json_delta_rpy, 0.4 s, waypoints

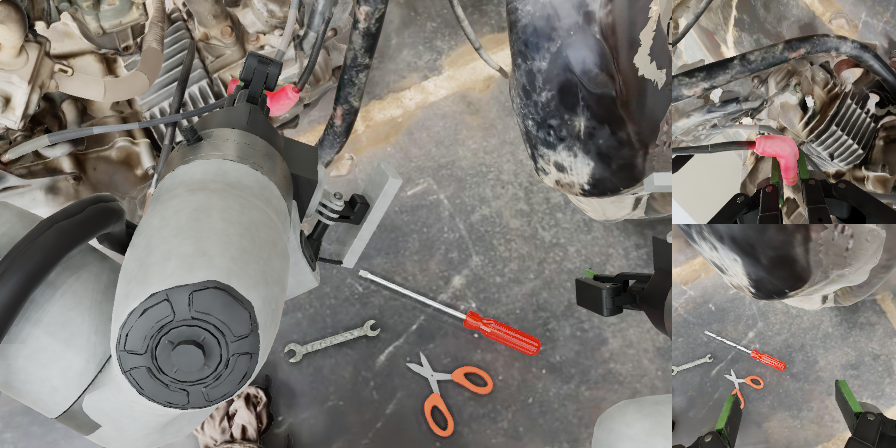R 350 -371 395, 47 -1 -88, -1 -100 1, 88. L 491 -1 589, 77 -7 -63, -55 42 -72, 17. Camera 138 -37 1183, 36 -4 -93, -11 -99 0

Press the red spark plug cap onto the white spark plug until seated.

{"left": {"position": {"x": -5.8, "y": -21.3, "z": -38.9}, "rotation": {"roll": -18.1, "pitch": -11.3, "yaw": 0.7}, "grip": 0.00}}
